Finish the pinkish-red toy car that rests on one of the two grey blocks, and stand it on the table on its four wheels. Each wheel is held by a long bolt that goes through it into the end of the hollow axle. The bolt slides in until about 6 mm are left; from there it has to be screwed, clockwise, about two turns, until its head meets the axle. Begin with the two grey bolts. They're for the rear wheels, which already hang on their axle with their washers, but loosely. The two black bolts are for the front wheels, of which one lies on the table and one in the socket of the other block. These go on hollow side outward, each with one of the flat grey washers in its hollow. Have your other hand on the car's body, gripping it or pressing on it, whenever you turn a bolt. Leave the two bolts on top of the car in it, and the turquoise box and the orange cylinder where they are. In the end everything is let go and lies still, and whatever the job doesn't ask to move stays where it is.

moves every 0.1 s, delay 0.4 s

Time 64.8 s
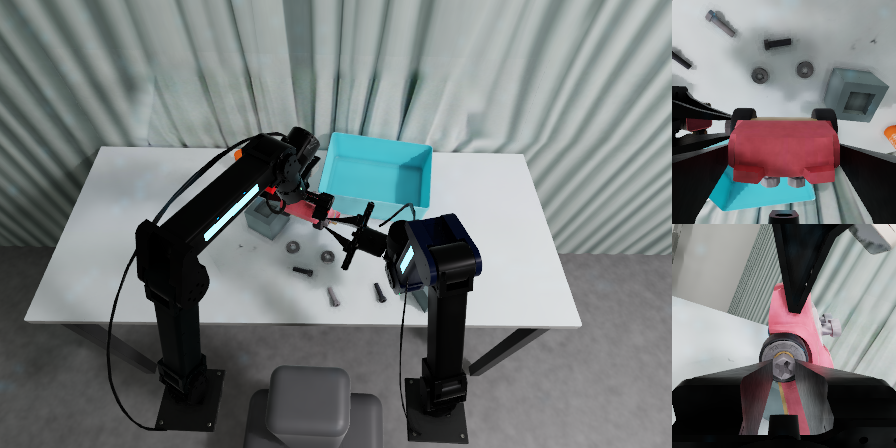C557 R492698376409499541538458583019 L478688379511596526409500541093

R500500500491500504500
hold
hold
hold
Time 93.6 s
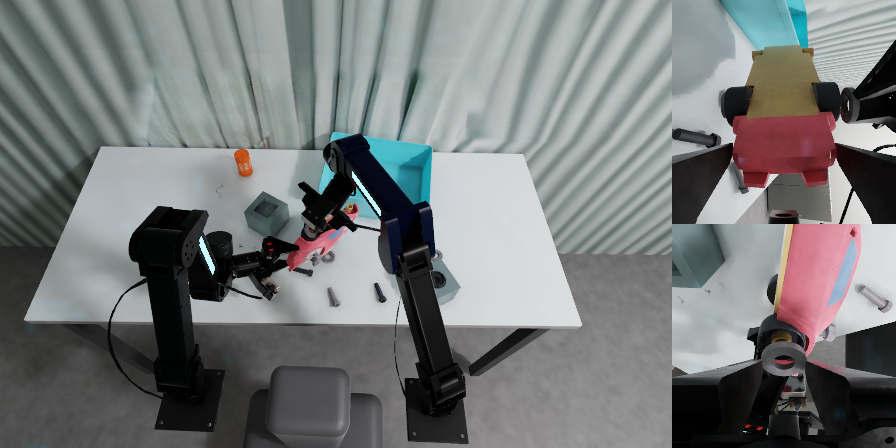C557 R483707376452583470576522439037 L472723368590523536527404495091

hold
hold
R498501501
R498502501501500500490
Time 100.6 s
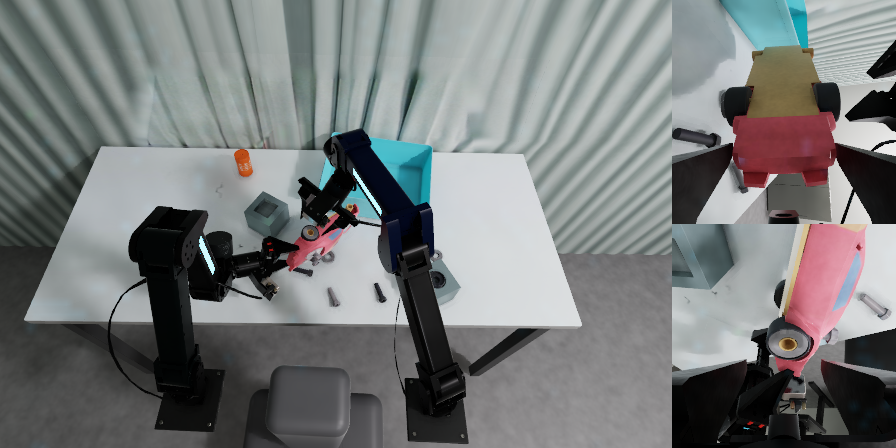C557 R484704378454585473579525444065 L472723368590524536527404495091

R524508478525482494500
R524512478525482493500
R517522483525483492500
R511530488525483492500
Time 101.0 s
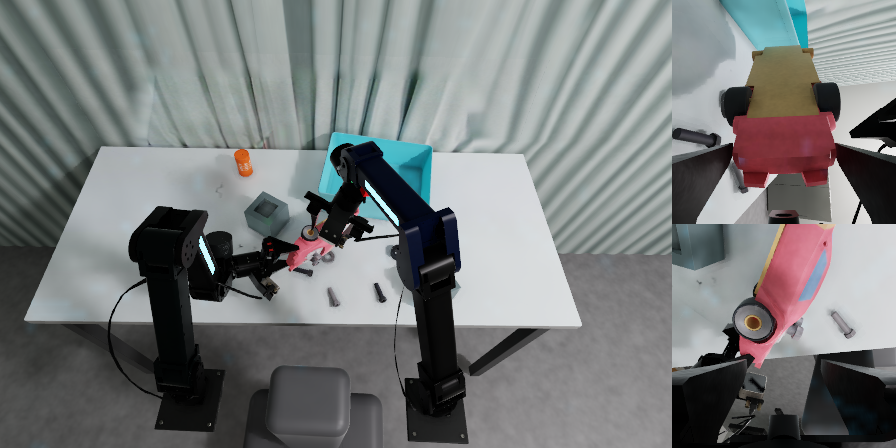C557 R494703367464592488590531470065 L472723368590524536527404495091

R500540494526483492500
R494545498527483492500
R490546498529483493500
R490544497531484493500
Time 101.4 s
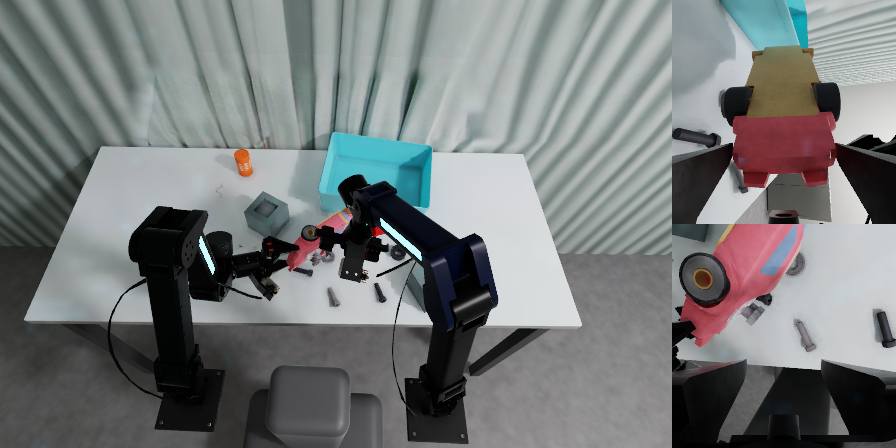C557 R501712356473596505596527498065 L472723368590524536527404495091

R493536492533484494500
R496530487534485495500
R496511497524491498500
R495496509514497501500
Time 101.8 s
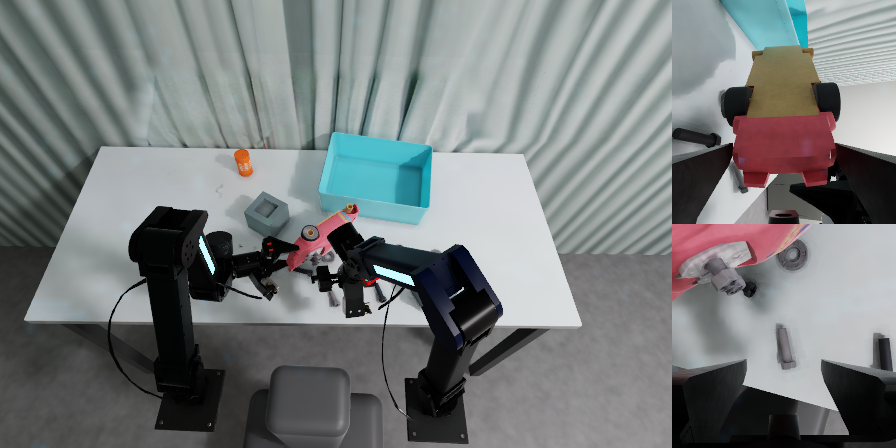C557 R500733349480594527596513526065 L472723368590524536527404495091

R494489513508500503500
R499494506504500501500
R500495505503500500500
R499495505503500500500
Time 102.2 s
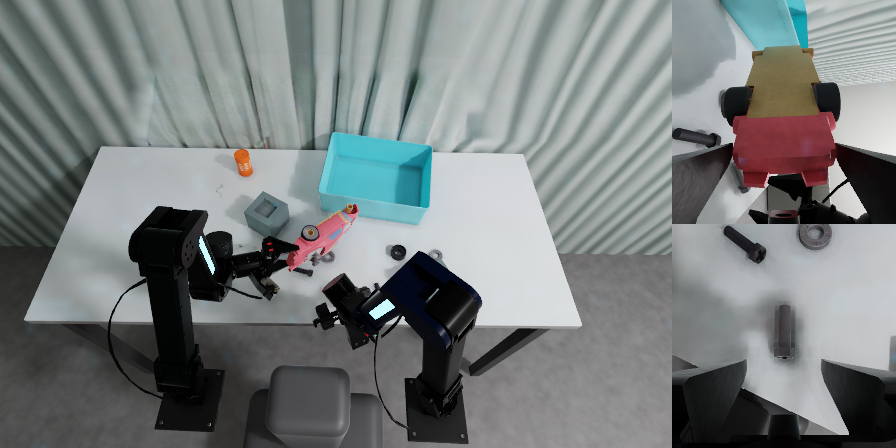C557 R499742344478585547591501541065 L472723368590524536527404495091

R500496504
R500498502
hold
hold
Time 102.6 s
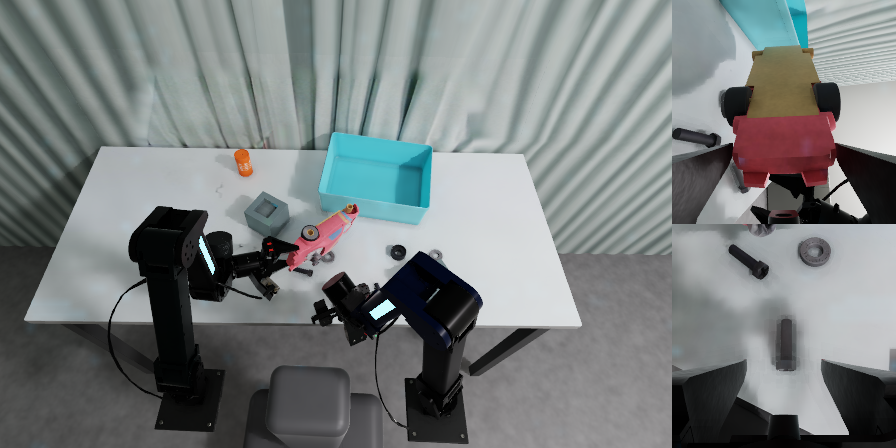C557 R499741345477584549591501541065 L472723368590524536527404495091

hold
hold
R500508500
R500514500
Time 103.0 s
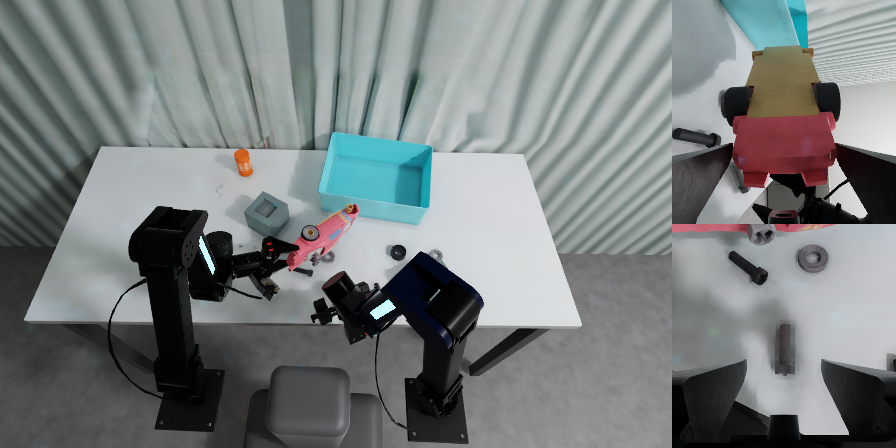C557 R499741346477583550591500541065 L472723368590524536527404495091

R500514500
R499510501
R499509501
R500509500
R500507500
R500507500
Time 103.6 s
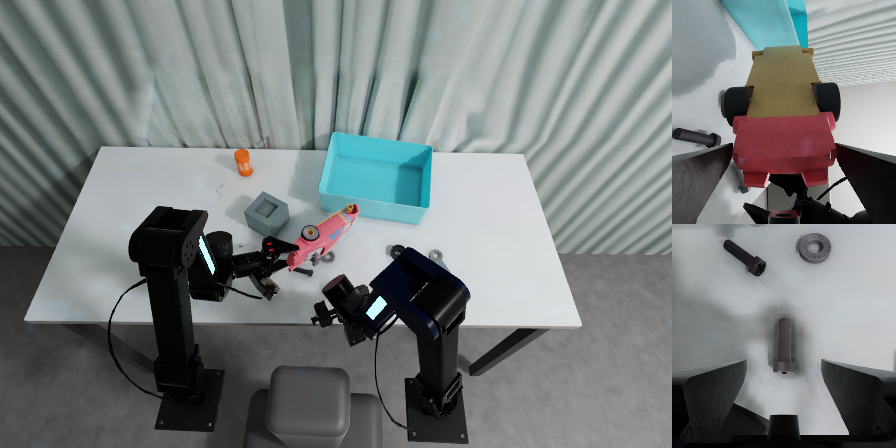C557 R499745346478584550591500541065 L472723368590524536527404495091

R500508500
R500508500
R500506500
R500503500
